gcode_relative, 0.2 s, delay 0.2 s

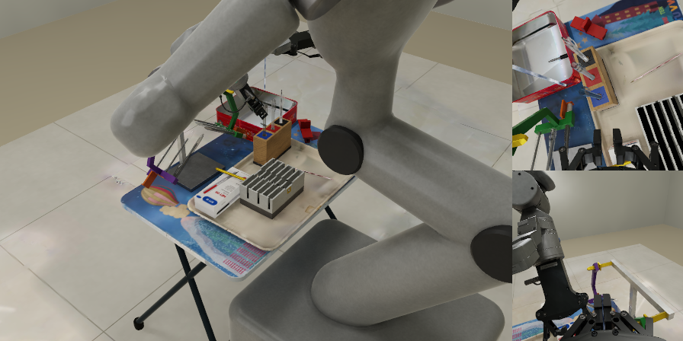R 326 -90 332, 34 94 0, 94 -34 0, 1. L 299 -15 211, 10 -56 -82, -96 17 -23, 13. Camera -432 811 860, 53 -60 -61, -75 -66 0

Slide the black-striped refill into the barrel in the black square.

T1 G91 G1 X-1.0 Y0.0 Z-0.9 A0.0 B0.0 C0.0 S0.0
T2 G91 G1 X0.3 Y0.7 Z-0.2 A0.2 B0.4 C0.7 S14.0
